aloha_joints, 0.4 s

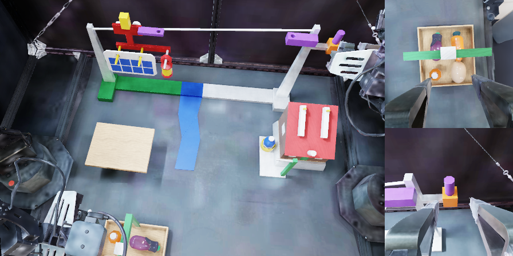R joints -21 -34 36 -66 69 86, 259 -293 326, 92 1 -40, 0 -100 -3, 35. L joints -46 -19 27 21 64 -52, -187 199 219, 0 -46 -89, -100 2 -1, 45. Camera -230 25 838, 44 2 -90, 9 -100 2
[-0.808, -0.336, 0.464, 0.373, 1.121, -0.908, 0.72, -0.362, -0.594, 0.631, -1.145, 1.211, 1.496, 0.55]

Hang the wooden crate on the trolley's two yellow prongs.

[-0.805, -0.322, 0.471, 0.400, 1.089, -0.918, 0.72, -0.361, -0.574, 0.641, -1.147, 1.211, 1.496, 0.57]
